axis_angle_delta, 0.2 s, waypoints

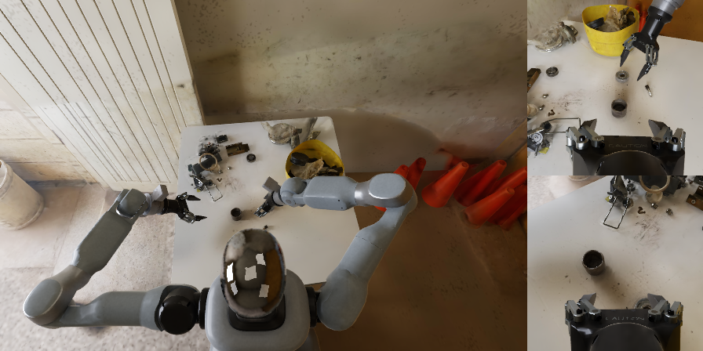R 473 5 80, 25 43 -87, 86 -51 0, 85. L 413 229 184, 27 -66 -71, -93 -38 0, 85. Camera -161 -33 1328, 53 1 -84, -1 -100 -2

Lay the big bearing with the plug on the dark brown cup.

right position: 0.7 -2.4 -0.1; rotation: -0.16 -0.27 0.95 0.8; gripper: 8.5
left position: 0.0 0.0 0.0; rotation: 0.54 -0.70 -0.47 0.1; gripper: 8.6
